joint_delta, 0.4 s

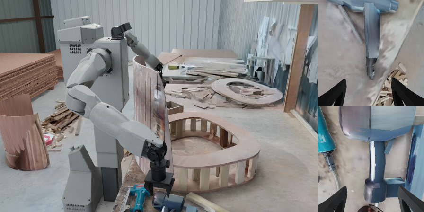R joints -31 -82 47 56 -3 20 72, 456 -804 154, 5 11 -99, 99 -17 3, 65. L joints 14 106 -64 -84 31 -14 45, 284 750 126, 9 -18 -98, -93 -36 -2, 60. Camera 560 -1745 881, -11 93 -34, 99 12 0

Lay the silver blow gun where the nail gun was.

R507505509507512496509501 L495513498495502505509501
